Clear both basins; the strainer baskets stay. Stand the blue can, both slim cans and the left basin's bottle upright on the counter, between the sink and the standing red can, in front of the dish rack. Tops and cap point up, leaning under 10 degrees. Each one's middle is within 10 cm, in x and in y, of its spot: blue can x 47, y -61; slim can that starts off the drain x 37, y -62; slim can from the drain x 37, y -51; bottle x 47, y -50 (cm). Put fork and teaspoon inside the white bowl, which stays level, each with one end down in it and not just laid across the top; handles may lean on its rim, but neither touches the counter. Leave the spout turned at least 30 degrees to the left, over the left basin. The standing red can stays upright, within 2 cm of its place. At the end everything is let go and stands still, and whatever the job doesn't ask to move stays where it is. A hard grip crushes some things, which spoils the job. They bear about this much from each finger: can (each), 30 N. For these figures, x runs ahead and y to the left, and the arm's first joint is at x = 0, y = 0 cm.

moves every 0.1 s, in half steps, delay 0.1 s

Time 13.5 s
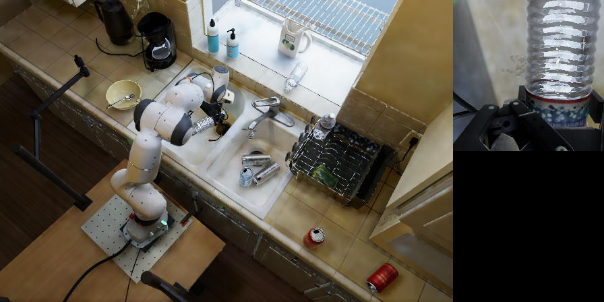C563 R478863483482597487433497574065e438741399

R503394416520484512490
R507400408523486515490
R519416395527488514490
R525426391530490513490
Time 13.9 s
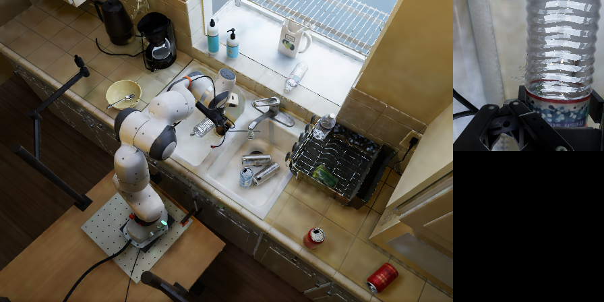C563 R482842463473596502427479565065e427729380

R525446382530490511490
R528458379533490509490
R539470378536492504490
R543476379537494500490
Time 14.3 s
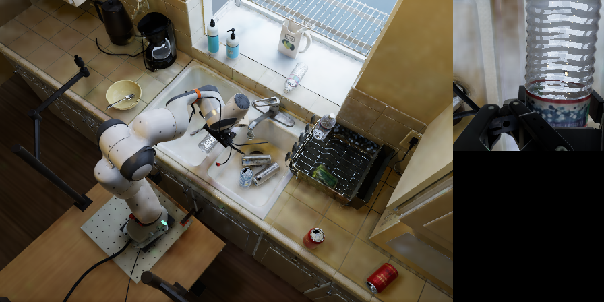C563 R488834440468593521425462555065e417725367

R555480387540496492490
R568480392541500489490
R587478404542504483490
R598476418541506478490
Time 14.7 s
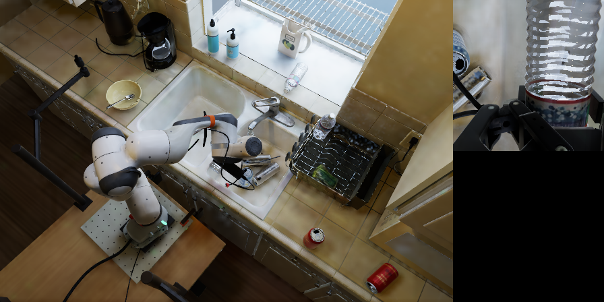C563 R506828414479584551421455541065e413725358

R610474433541512472490
R617476440540514470490
R620476443537516465490
R622476443535518464490
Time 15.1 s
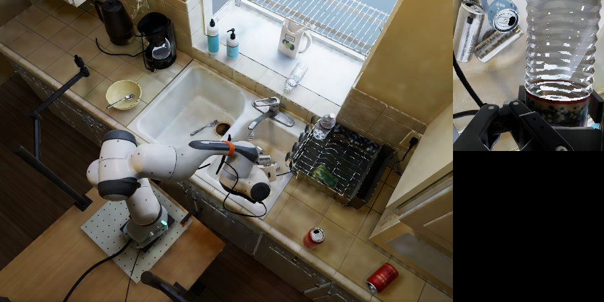C563 R528823402501570571416462538065e418725356

R621476447534520462490
R620478444534522460490
R621480447531524457490
R620480449530526454490
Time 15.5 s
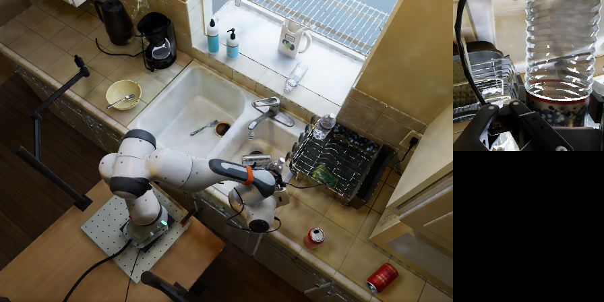C563 R556818388536543583414480547065e433728359

R616484456526528453490
R612488457523528455490
R591500465519524464490
R574510475515518469490
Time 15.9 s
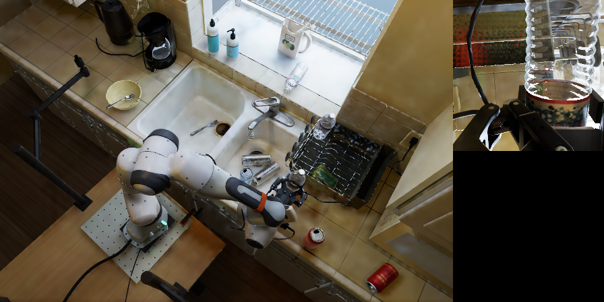C563 R576816380558518579420495560065e445733362

R543526487509512482490
R523536492505506491490
R507532498
R504524499
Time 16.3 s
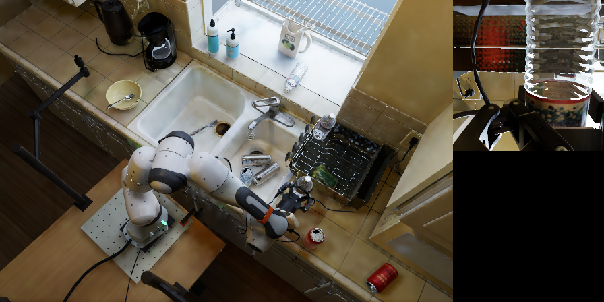C563 R581823378564510576423500564065e455738365

R502520501
R502514501
R502506499
hold
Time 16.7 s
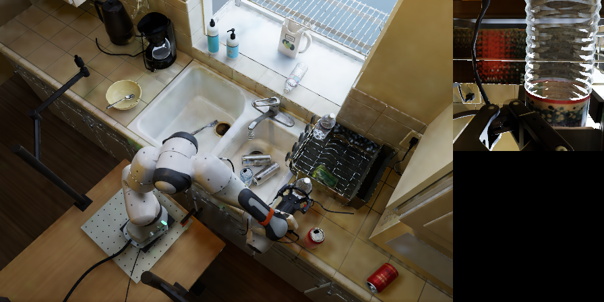C563 R581826378564510576423500564065e457740365

hold
hold
hold
R502500501501500498523
R502502501501500498523
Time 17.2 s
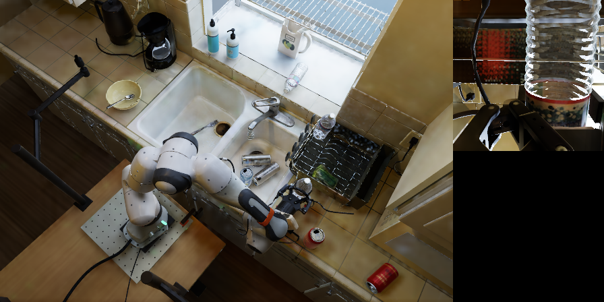C563 R581826378564509576423500564068e457740365

R500502500500500500523
R499500498500500500516
R481496478500500500507
R462494458
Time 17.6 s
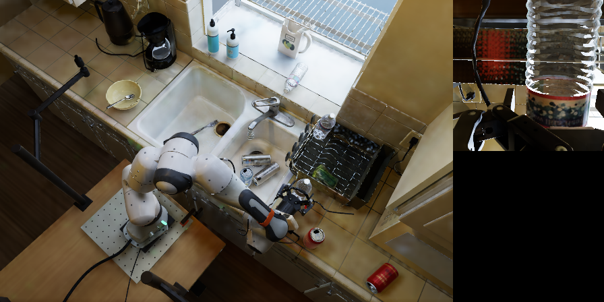C563 R580826376564509576424500564088e456739363

R445490443
R444492447499498502500
R440496477494492513500
R437496501491486524500
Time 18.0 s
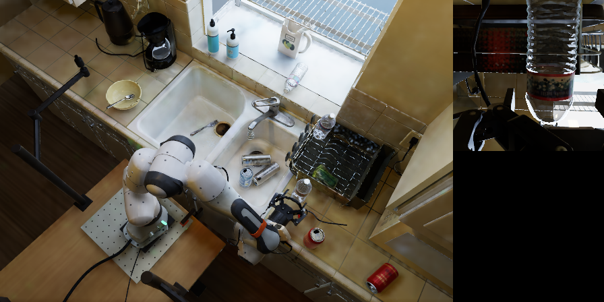C563 R570825367562512577422498563088e450735360

R426496535483480537460
R416502553479476546460
R409510580475474551460
R408514588473476551460
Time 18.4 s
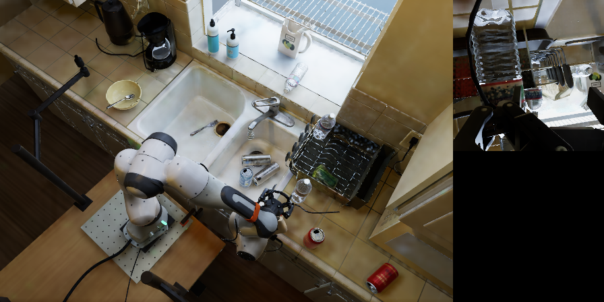C563 R553825377540540583416480550064e436729358

R409524601474482547468
R412524604473486542478
R410524604473488538488
R413522600473490536500
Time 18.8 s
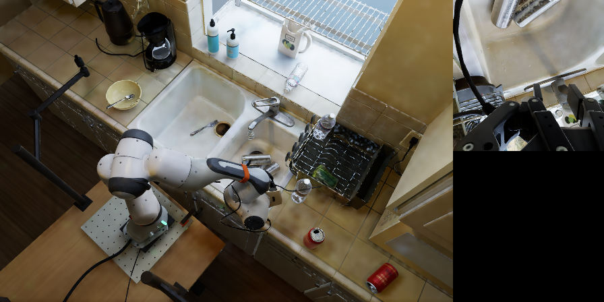C563 R534830400513564576420462546032e423726358

R412520600472494534500
R410520599470494531500
R411512602468496526500
R412510600468498524500
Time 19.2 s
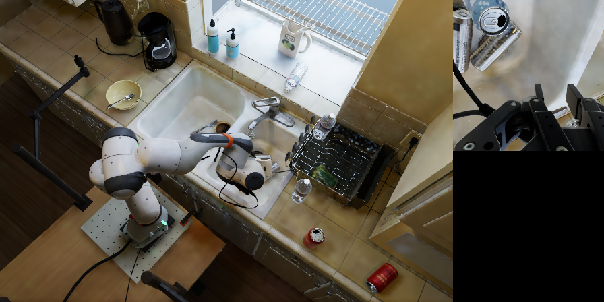C563 R515833422492579561427454551032e417725359

R413510600467500520500
R415508601468500516500
R423508605468500512500
R426510608466502509500
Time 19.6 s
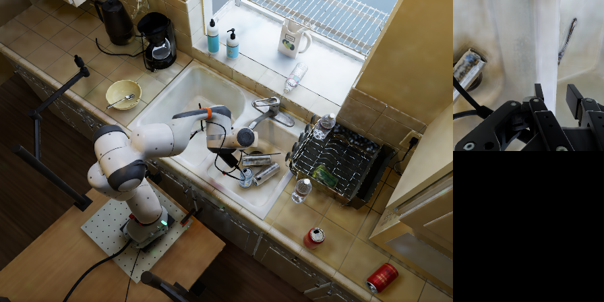C563 R497835444482589541432458561032e416725364

R432526610465504505500
R434534610468504503500
R443554605470506502500
R453568601470506502500
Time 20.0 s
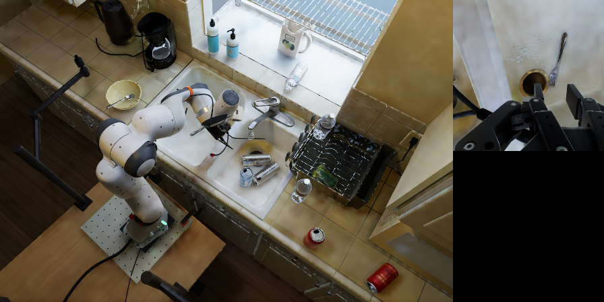C563 R480844470479596517436474572032e424728378

R462588591473506499500
R465598586476506497500
R471608575480508496500
R474612572482508497500
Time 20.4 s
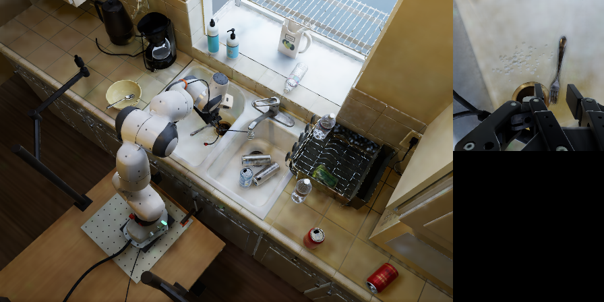C563 R473863486481598503439486578032e434736394

R475614566485508496500
R476616564485508496500
R477616558487506494500
R479614552489506495500
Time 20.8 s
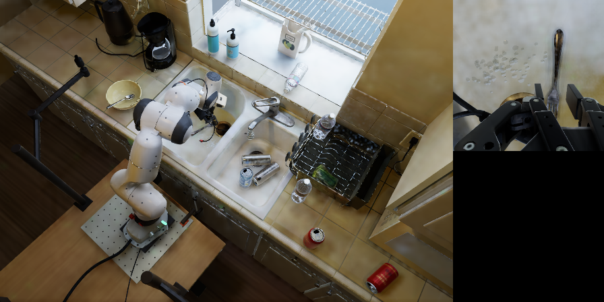C563 R467887499483598494444495582032e442751412

R484594533493504494500
R488576520495502496500
R495554505
R498544499
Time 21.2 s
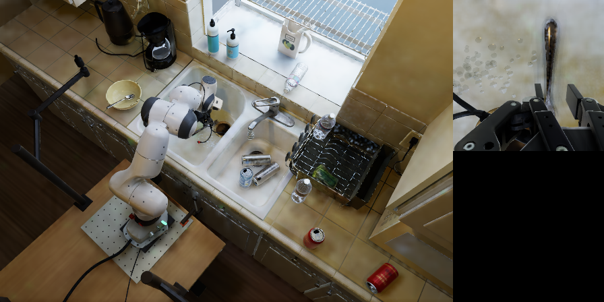C563 R463906504484598491446499584032e443763423

R501524498
R501506498
hold
hold
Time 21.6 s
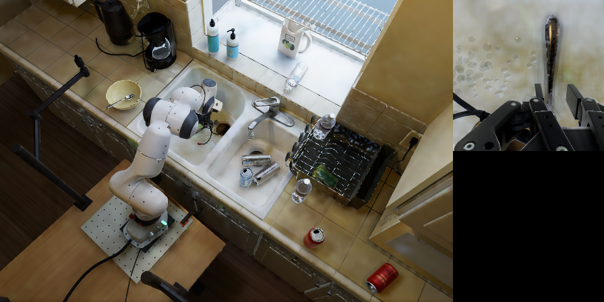C563 R463907504485598491446499584032e444766424

hold
hold
hold
hold
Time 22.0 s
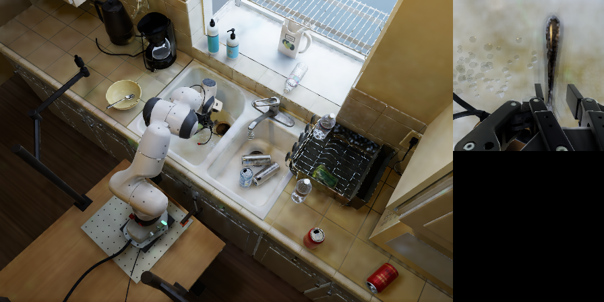C563 R463907503485598490445500584032e444766424

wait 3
R499516502
R499534502501502498500
R499542502
R498536501
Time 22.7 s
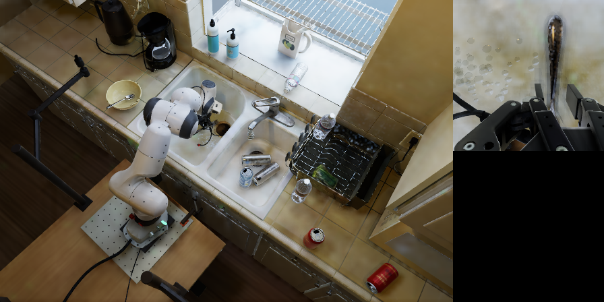C563 R463914503486599490446500584032e444768426

R499520502
R499516504
R499512504500500500468
R501508504500500500468
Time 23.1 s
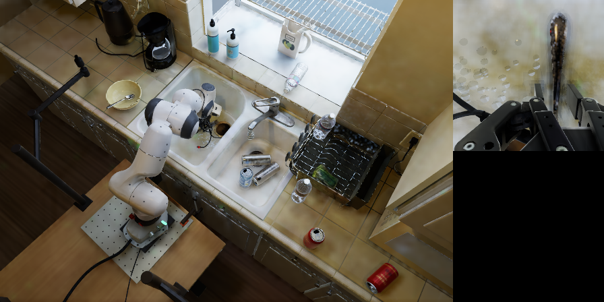C563 R462916503486598490446500584029e444770427

R503502503500500500471
R501502502500500500481
R499502502500500500491
R499502502500500500492
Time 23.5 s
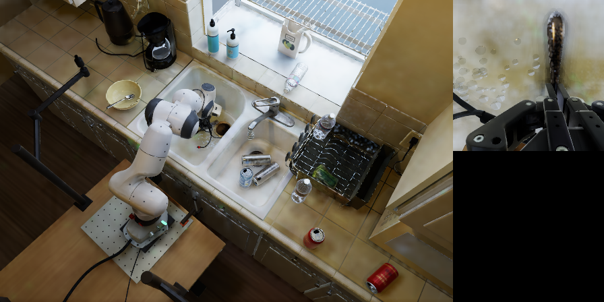C563 R463916503486599490446501584008e444770427

R499502502499500502492
R499476502
R499450502
R487412501
R472394496498500506492
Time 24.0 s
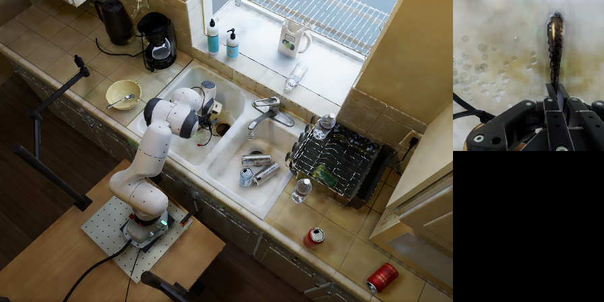C563 R463907504486598490446501584008e443765424

R445386497495498509492
R430386499494496513492
R417386499494494515492
R418386497494496513492
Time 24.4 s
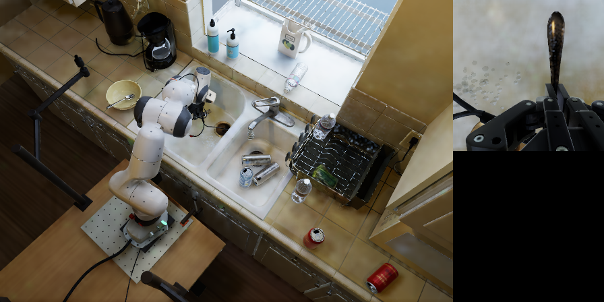C563 R447880505477596485443499582008e436752416

R418388496496496513492
R418388496497494512492
R416390495497494512492
R414392496497496512492
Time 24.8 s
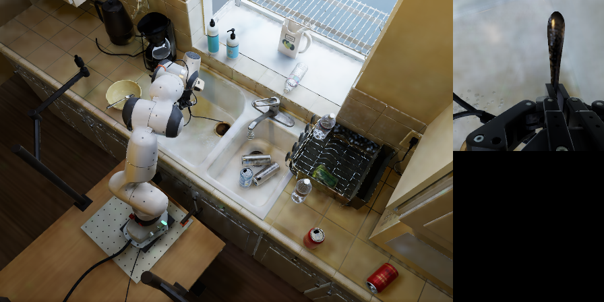C563 R431859504471594482440497580008e431744410

R405398498497496512492
R401404497497494512492
R390416500499494512492
R385424501501494513492
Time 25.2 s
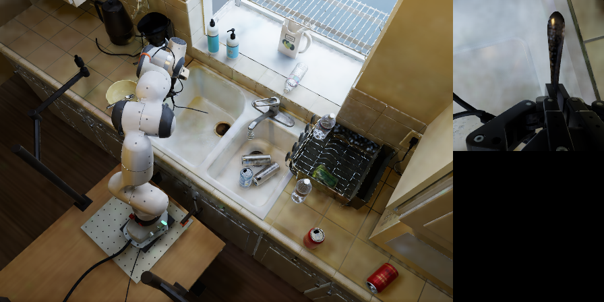C563 R407837505463591479437492577008e424739406

R381432504501494513492
R378436505498496514492
R376444504498496516492
R376454504499494518492
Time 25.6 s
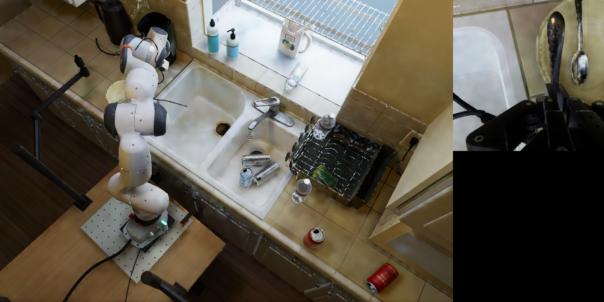C563 R380825506455586477435486574008e419738406

R376482496498494516492
R377502488494494513492
R396530485495494511492
R415542486497494510492
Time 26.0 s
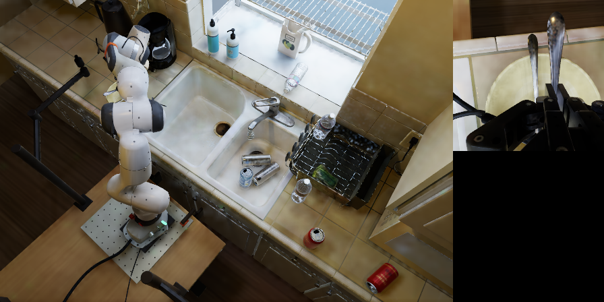C563 R356827503449581472432482572008e416740409

R455548491498496506492
R478546496
R496536499
R501530498
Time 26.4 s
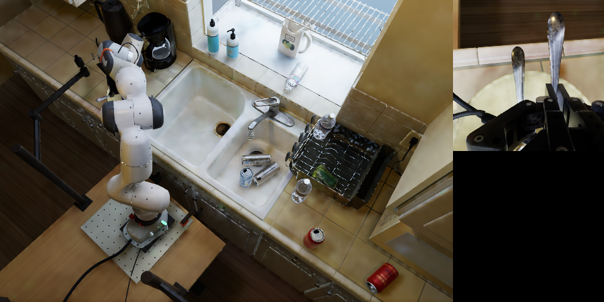C563 R352836502448580470432482571008e416742412

R501520498
R500516500
R500508500
R500504500
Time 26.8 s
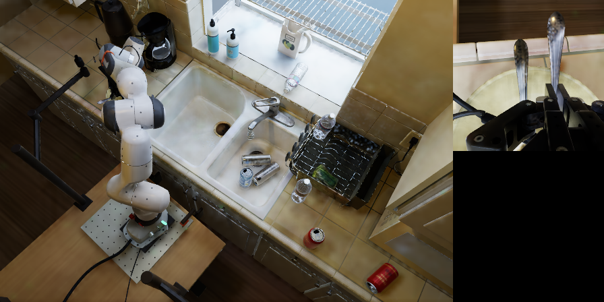C563 R352838502448580470432482571008e416743413

R500504500
R500504500
R500504500
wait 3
R500502500500500500524
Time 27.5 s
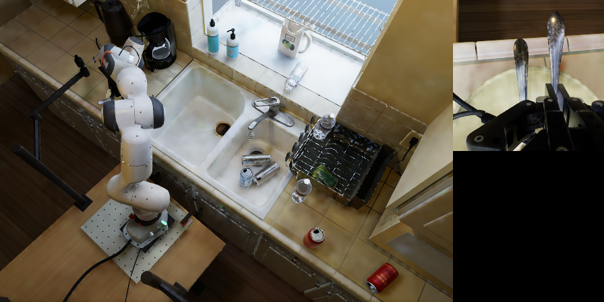C563 R352839502448580471432481571008e416743413

R500502500500500500524
R500500500500500500523
R500494500500500500513
R508468502
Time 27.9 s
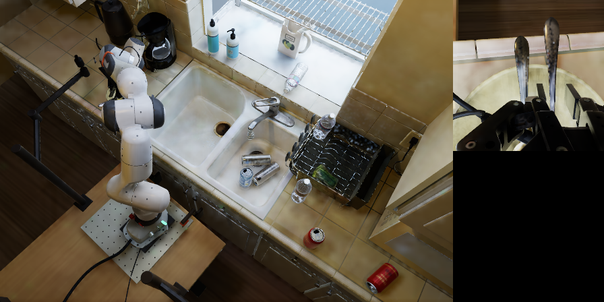C563 R352839502448580471432481571032e416743413

R515448506
R527436506
R535444502498498499500
R567456490499496496524
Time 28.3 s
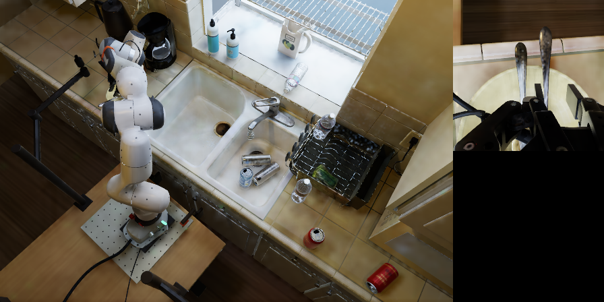C563 R357828503448580471432482571032e417741410

R594458483500496492524
R618464471502496492521
R624472464502494492511
R627478461503494490500
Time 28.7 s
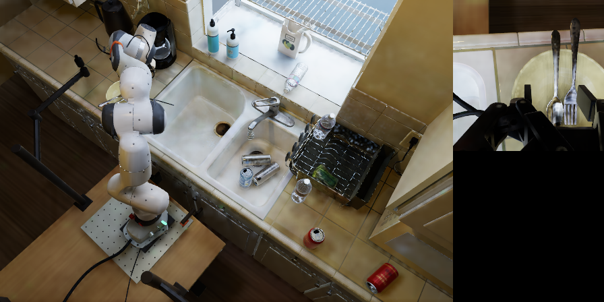C563 R380821499454584470428485568056e419736403

R625474463505494491500
R624472460505494491500
R624476458505494491500
R625478461504494493500
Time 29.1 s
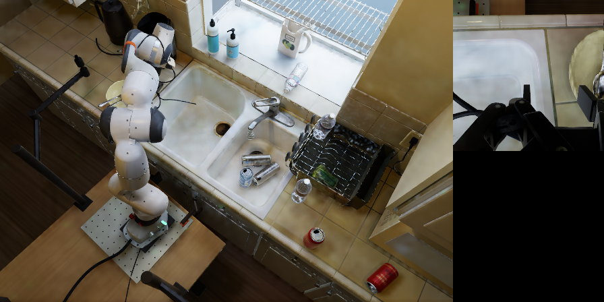C563 R407815491461588471424488564056e421732395

R624478460504496493500
R624476458505496491500
R623478456507496490500
R621478453507496491500
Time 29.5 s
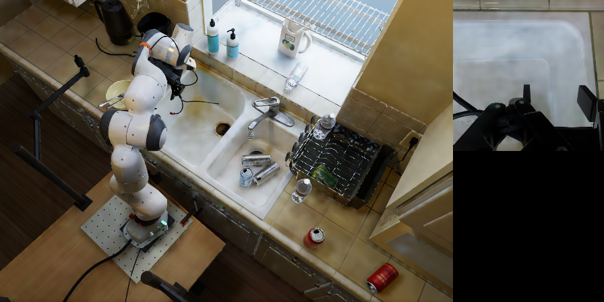C563 R434810483468591474422490562056e422730388

R621478453508496492500
R623478454508496492500
R621476453509496490500
R619478453509496490500
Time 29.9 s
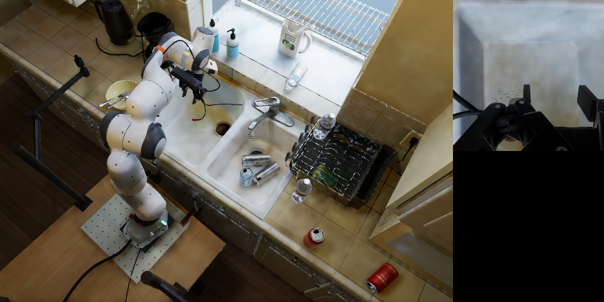C563 R464805471476595480420492559056e423728382

R621478453509498490500
R622480451510498488500
R622480451510496488500
R618480450512496489500
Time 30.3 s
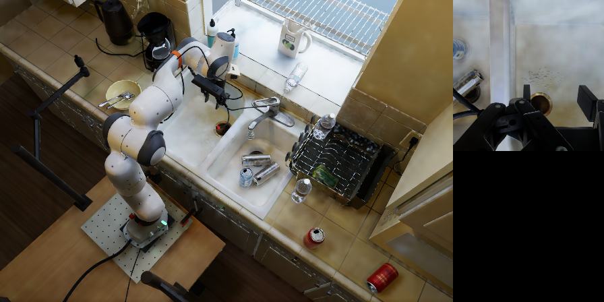C563 R491800461484598487418495557056e425728379

R619480448512496489500
R621482447512496487500
R619482448513496485500
R604490455510496486500
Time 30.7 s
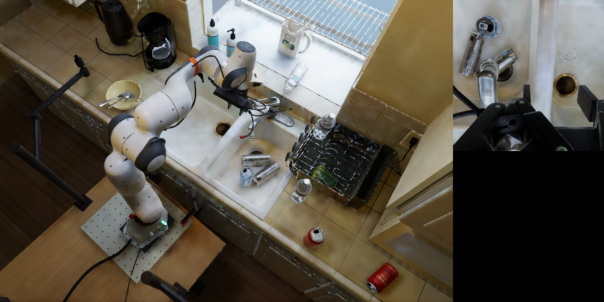C563 R516796450495600496416498555056e427728376

R591498459509498490500
R561516476506498493500
R542528485505498495500
R514538496
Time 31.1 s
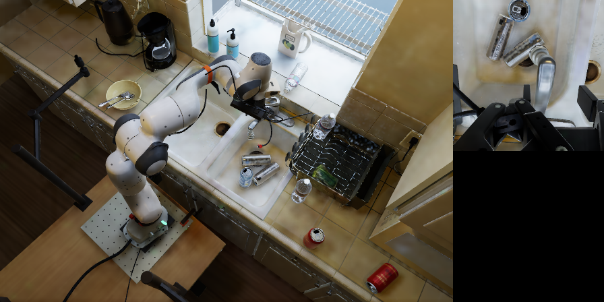C563 R528800444500600500415500553056e429728375

R504540499
R499522502
R499504502
R499496502
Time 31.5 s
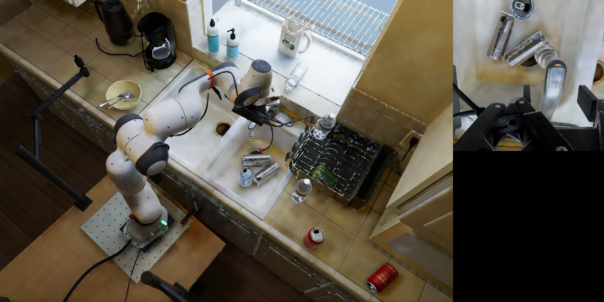C563 R529804444500600500415500553056e430728375

hold
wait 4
R498528499
R498554499
R499570504501502498500
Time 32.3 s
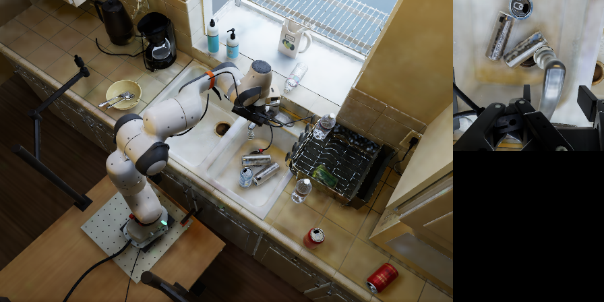C563 R528809444499600500415499553056e430728376

R496560505501504498500
R479532515500514500500
R466514524500524500500
R451502542501534498500
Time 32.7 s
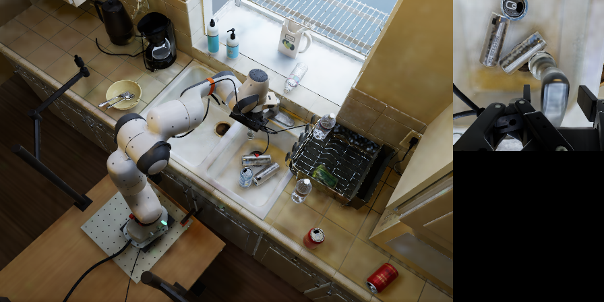C563 R523817449499600500424499565056e429728376

R445500549499540498500
R445500555498540499500
R451500557498540499500
R460500559500540500500
